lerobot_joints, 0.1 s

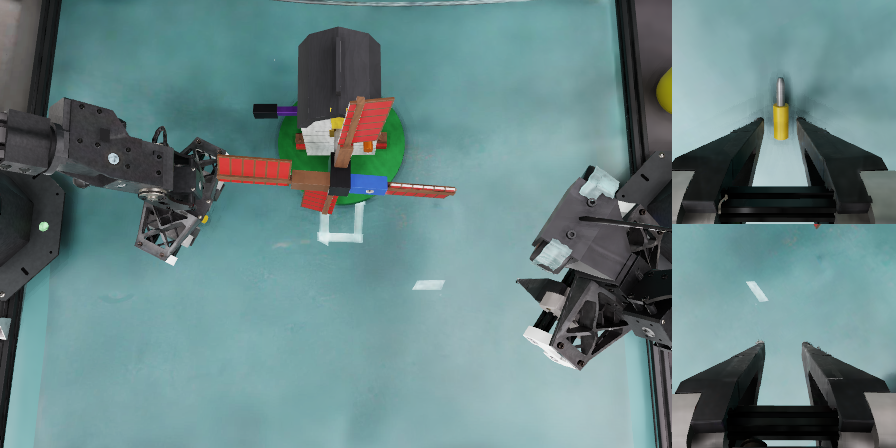R joints 33 -21 38 -27 66 77, -81 -202 186, 27 39 -88, 82 -57 0, 26. L joints 3 3 44 1 44 -152, 15 190 17, 2 4 -100, 90 -44 0, 23. Camera -165 -11 786, 22 2 -98, 1 -100 -2
{"right_j1.pos": 32.7, "right_j2.pos": -20.9, "right_j3.pos": 37.6, "right_j4.pos": -26.8, "right_j5.pos": 65.6, "right_j6.pos": 77.5, "right_grip.pos": 39, "left_j1.pos": 3.0, "left_j2.pos": 3.1, "left_j3.pos": 43.7, "left_j4.pos": 0.7, "left_j5.pos": 44.2, "left_j6.pos": -151.7, "left_grip.pos": 35}

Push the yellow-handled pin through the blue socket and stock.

{"right_j1.pos": 32.7, "right_j2.pos": -20.9, "right_j3.pos": 37.6, "right_j4.pos": -26.8, "right_j5.pos": 65.6, "right_j6.pos": 77.5, "right_grip.pos": 40, "left_j1.pos": 2.9, "left_j2.pos": 3.4, "left_j3.pos": 43.8, "left_j4.pos": 0.8, "left_j5.pos": 43.7, "left_j6.pos": -151.7, "left_grip.pos": 34}
